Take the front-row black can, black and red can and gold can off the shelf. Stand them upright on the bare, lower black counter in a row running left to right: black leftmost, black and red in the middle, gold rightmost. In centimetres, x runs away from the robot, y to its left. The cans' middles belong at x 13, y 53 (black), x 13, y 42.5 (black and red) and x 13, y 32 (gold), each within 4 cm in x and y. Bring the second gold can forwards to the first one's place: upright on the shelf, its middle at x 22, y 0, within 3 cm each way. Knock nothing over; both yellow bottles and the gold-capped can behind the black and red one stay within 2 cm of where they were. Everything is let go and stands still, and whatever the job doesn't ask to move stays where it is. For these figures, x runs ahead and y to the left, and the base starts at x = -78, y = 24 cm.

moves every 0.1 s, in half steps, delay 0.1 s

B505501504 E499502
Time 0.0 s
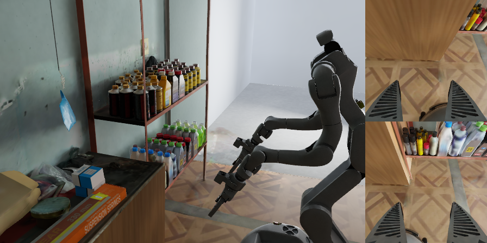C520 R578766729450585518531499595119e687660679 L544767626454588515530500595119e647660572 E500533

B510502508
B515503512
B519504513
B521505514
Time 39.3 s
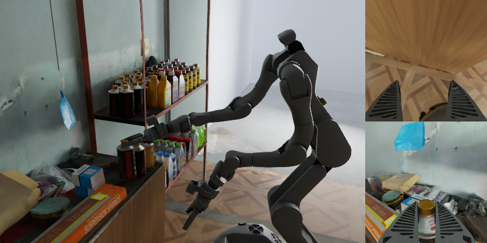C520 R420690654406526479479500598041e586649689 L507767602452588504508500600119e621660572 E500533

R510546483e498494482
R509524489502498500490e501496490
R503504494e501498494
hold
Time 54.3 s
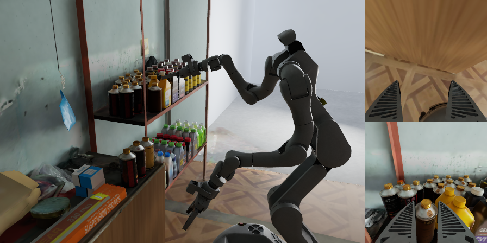C520 R469626779411532533534498594055e601645734 L507767602452588504508500600119e621660572 E500533

R499500496
R499500496
hold
hold
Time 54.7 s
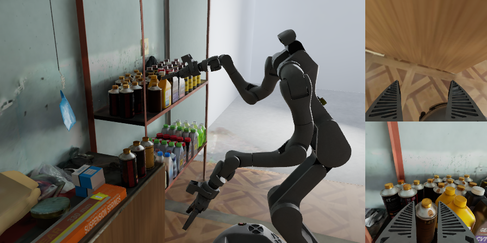C520 R469626778411532533534498594055e601645734 L507767602452588504508500600119e621660572 E500533

hold
hold
hold
hold
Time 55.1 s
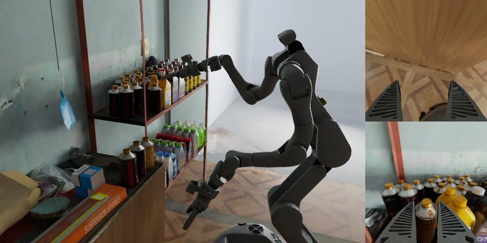C520 R469626778411532533534498594055e601645734 L507767602452588504508500600119e621660572 E500533

hold
hold
hold
hold
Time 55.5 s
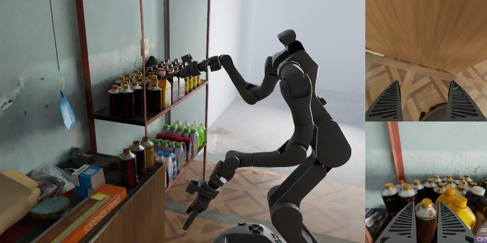C520 R469627778411532533534498594055e601645734 L507767602452588504508500600119e621660572 E500533

hold
hold
hold
hold
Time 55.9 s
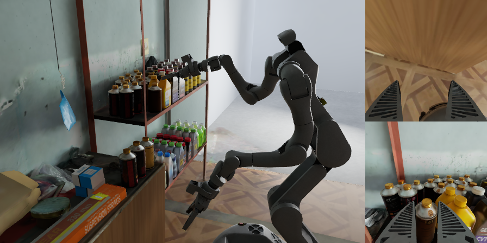C520 R469627778411532533534498594055e601645734 L507767602452588504508500600119e621660572 E500533

done
